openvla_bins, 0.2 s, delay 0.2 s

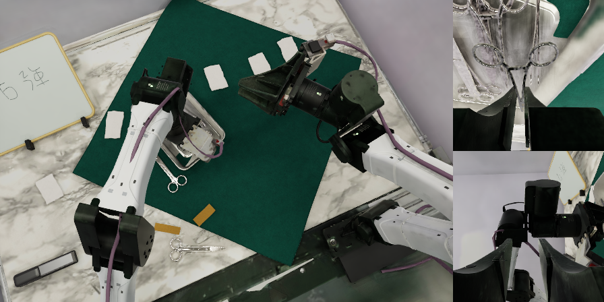R 40 -125 568, -87 -47 12, 1 24 97, 34. L -149 -58 767, -1 24 97, -52 83 -21, 11. Camera 774, 0 -22 -97

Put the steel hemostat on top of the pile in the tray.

128 128 128 128 128 128 100 131 129 108 131 128 127 65
